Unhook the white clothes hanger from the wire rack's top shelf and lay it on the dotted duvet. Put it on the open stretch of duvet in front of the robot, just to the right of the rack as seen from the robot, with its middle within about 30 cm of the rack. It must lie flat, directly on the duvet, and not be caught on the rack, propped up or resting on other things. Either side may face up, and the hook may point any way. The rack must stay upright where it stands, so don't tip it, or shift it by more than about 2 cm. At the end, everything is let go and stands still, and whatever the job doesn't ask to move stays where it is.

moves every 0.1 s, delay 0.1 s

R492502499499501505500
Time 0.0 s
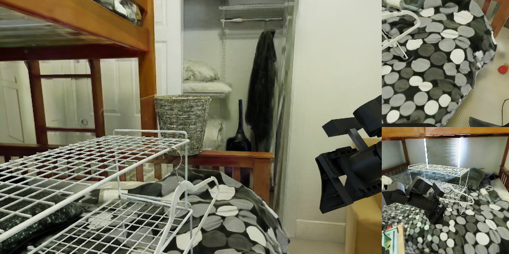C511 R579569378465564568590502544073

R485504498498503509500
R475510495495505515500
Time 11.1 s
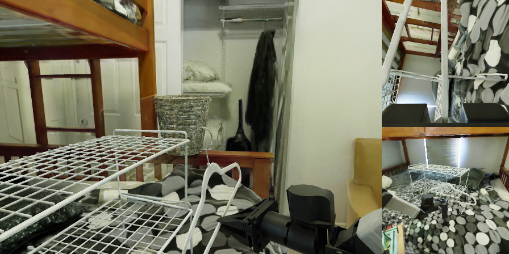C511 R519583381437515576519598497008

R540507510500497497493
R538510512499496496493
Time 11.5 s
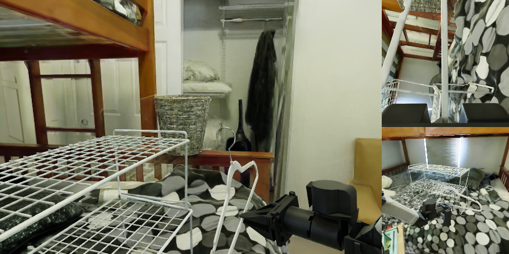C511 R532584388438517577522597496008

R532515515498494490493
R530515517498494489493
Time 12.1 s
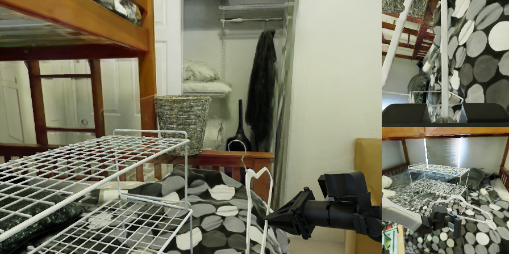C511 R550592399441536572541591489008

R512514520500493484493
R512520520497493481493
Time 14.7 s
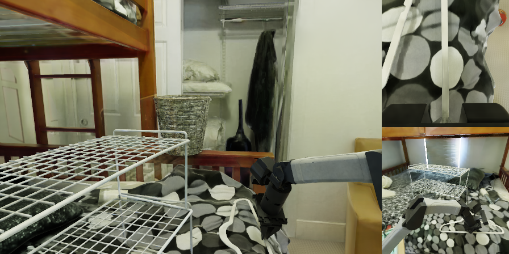C511 R558620424496586550599509494008

R498511499
R498511498
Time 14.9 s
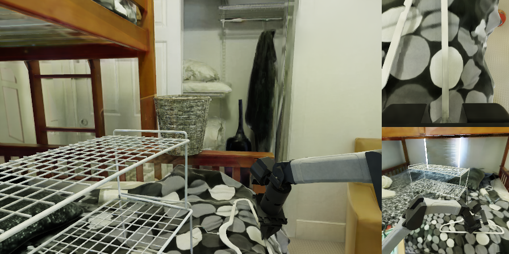C511 R558620424496586550599508494008

R498511498
R498510498
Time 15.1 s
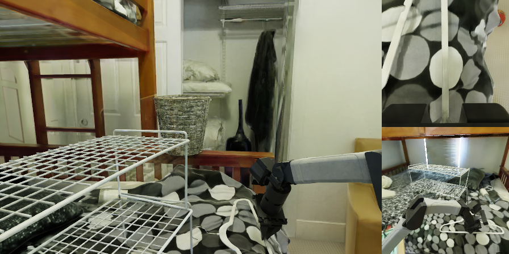C511 R558621424496586550599508494008

R498508499
R499503501
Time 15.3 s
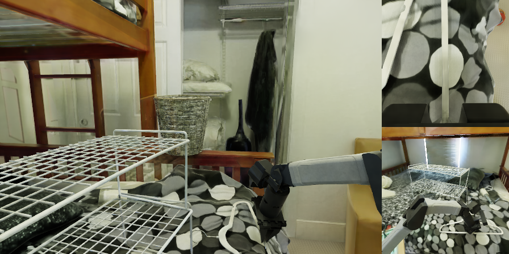C511 R558622424497587549600507494008

hold
hold
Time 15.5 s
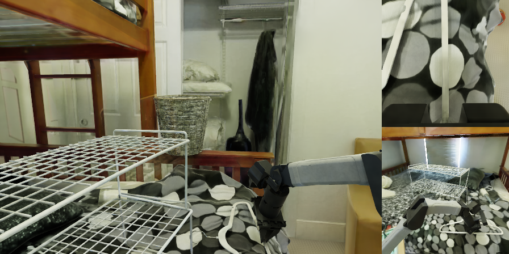C511 R558623424497587550600507494008

hold
hold
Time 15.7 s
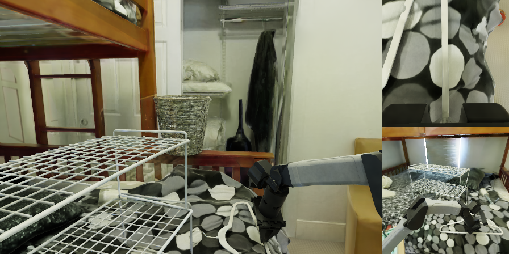C511 R558623424497587550600507494008

R501501499499500500515
R501500499499500500515
R501499498499500500525
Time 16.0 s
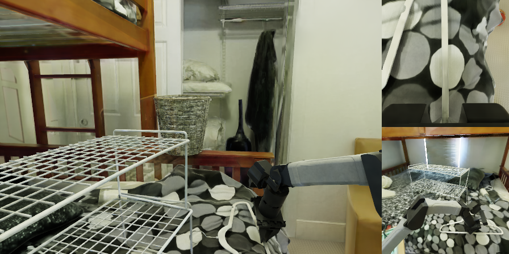C511 R558623424497587550600507494017

R501497498500500500509
R501486494500500500514
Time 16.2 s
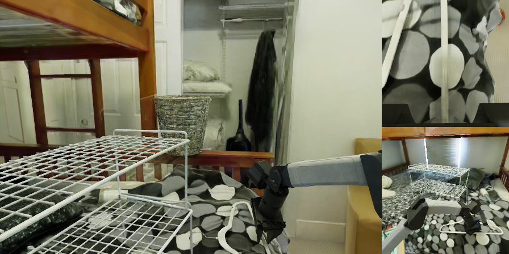C511 R558623424497587549600506494031

R502477489500500500506
R503460482500500501508
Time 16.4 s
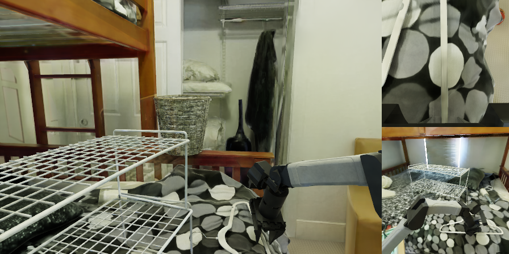C511 R558623423498588548600505494039

R502442479502500502500
R502431480504500503500
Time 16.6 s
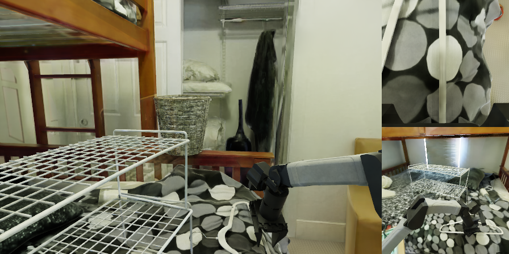C511 R559622419500589545600503494042

R501428482506501504500
R501447489506501504500
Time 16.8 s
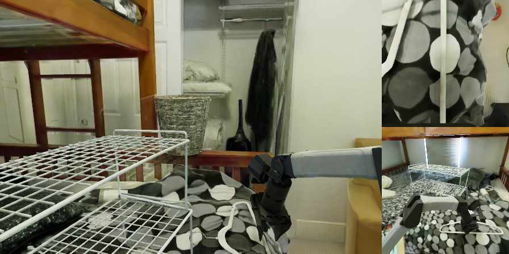C511 R559614416500589545600503495043

R501465495505502504500
R501477498503502503500
